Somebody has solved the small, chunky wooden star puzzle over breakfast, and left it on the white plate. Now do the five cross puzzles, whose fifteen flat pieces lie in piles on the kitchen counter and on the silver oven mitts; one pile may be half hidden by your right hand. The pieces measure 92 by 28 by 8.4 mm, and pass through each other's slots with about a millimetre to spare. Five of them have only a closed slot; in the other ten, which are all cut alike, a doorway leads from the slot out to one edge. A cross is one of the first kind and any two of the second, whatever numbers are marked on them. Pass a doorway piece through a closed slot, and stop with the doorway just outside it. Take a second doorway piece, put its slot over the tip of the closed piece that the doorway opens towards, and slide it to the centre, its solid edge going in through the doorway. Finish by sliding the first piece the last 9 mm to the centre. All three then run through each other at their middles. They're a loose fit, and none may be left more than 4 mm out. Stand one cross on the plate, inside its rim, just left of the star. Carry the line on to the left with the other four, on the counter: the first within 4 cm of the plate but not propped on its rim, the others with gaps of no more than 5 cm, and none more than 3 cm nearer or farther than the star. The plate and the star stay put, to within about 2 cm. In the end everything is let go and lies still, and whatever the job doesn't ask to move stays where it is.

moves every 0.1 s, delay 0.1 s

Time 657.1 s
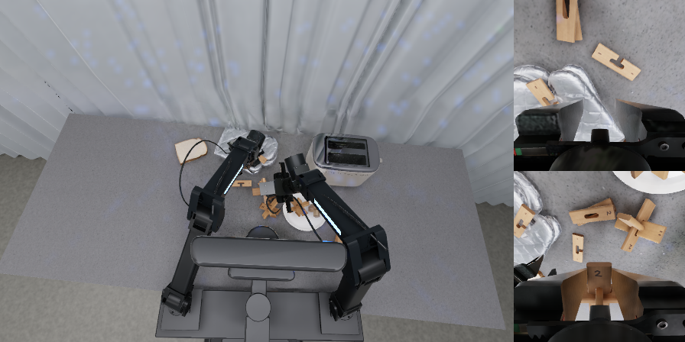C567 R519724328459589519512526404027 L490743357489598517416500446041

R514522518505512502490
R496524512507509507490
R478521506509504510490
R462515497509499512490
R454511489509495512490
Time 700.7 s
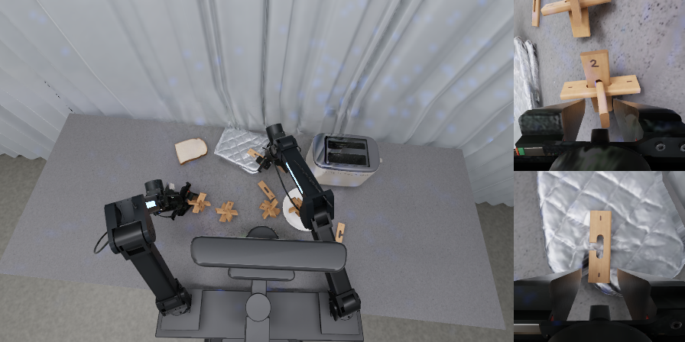C567 R510747372469592525557497582041 L442757328554577535452562438037

L498497497
L496495497
L494490496
L493487495
L491483493
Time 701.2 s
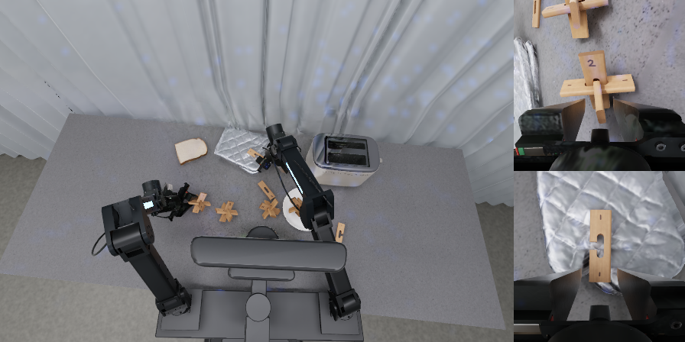C567 R510748372469592524557498582041 L440755327554577534452562437037

L489482492
L490481489492496497500
L491482486484493495500
L501487485468485493506
L510493485455479493506
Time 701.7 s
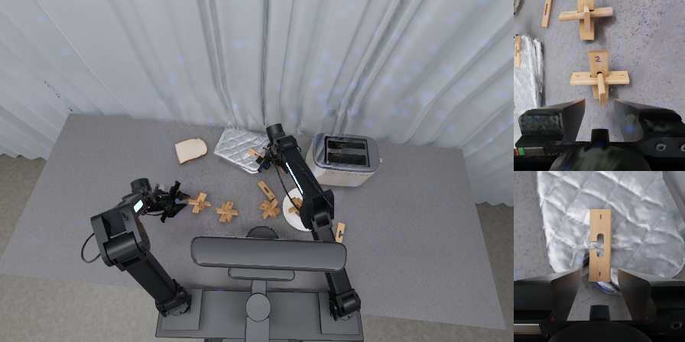C567 R510748372469592524558498582041 L435747324555579528459555427038

L523489494449474497500
L531483501447471501500
L540479508450470509500
L545479507451469514500
L541490492453471521500
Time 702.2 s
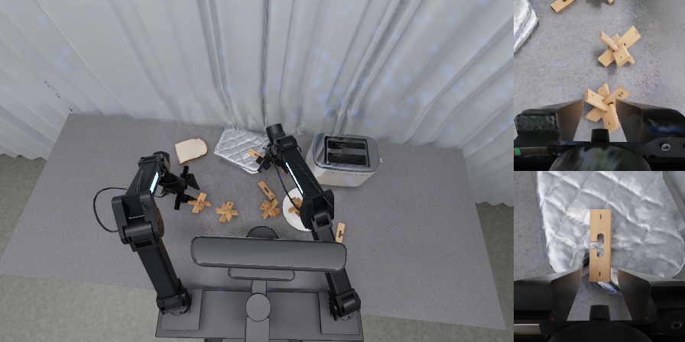C567 R510748372469592524558498582041 L449739328549586488494490401043

L535501478453473525500
L523513469461479524500
L516518468471484521500
L507516476483490514500
L503513482491495508500
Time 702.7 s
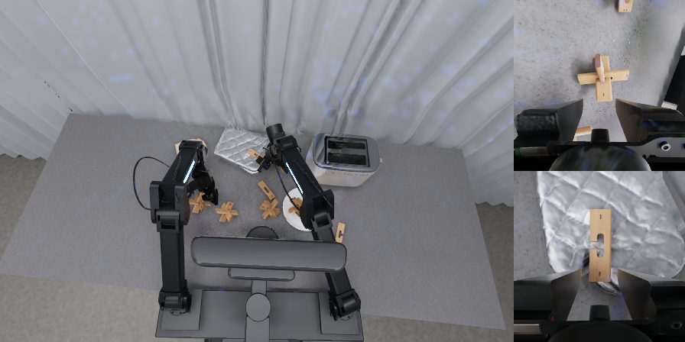C567 R510748372469592524558498582041 L465743321530583454533445423043

L499507490495498504500
L498502495497499503500
L498499496498500503500
L498499495498500502500
L498499495498500502500
